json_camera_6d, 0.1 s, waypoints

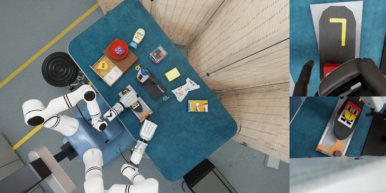R 9 165 1034, -28 -37 89, 43 -87 -23, 89, tips -32 51 140, -35 154 137, -30 80 72, -46 83 66, -64 89 60. L -100 18 1139, 11 18 98, 80 -60 2, 90, tips 36 49 139, 37 154 135, 32 81 71, 49 85 65, 65 90 57. Camera 1235, -1 -4 -100
{"right": {"position": [0.009, 0.165, 1.034], "rotation": [-0.858, -0.315, -0.405, 0.429, -0.874, -0.229], "gripper": 0.089, "thumb": [-0.032, 0.051, 0.140], "index": [-0.035, 0.154, 0.137], "middle": [-0.030, 0.080, 0.072], "ring": [-0.046, 0.083, 0.066], "little": [-0.064, 0.089, 0.060]}, "left": {"position": [-0.100, 0.018, 1.139], "rotation": [-0.588, -0.782, 0.207, 0.802, -0.597, 0.021], "gripper": 0.090, "thumb": [0.036, 0.049, 0.139], "index": [0.037, 0.154, 0.135], "middle": [0.032, 0.081, 0.071], "ring": [0.049, 0.085, 0.065], "little": [0.065, 0.090, 0.057]}}

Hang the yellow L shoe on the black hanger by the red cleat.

{"right": {"position": [0.009, 0.165, 1.033], "rotation": [-0.860, -0.313, -0.403, 0.427, -0.874, -0.231], "gripper": 0.096, "thumb": [-0.032, 0.051, 0.140], "index": [-0.035, 0.154, 0.137], "middle": [-0.029, 0.080, 0.072], "ring": [-0.046, 0.083, 0.066], "little": [-0.064, 0.089, 0.060]}, "left": {"position": [-0.102, 0.019, 1.151], "rotation": [-0.588, -0.782, 0.204, 0.802, -0.597, 0.024], "gripper": 0.096, "thumb": [0.036, 0.051, 0.139], "index": [0.038, 0.153, 0.135], "middle": [0.032, 0.081, 0.071], "ring": [0.049, 0.085, 0.065], "little": [0.065, 0.090, 0.057]}}
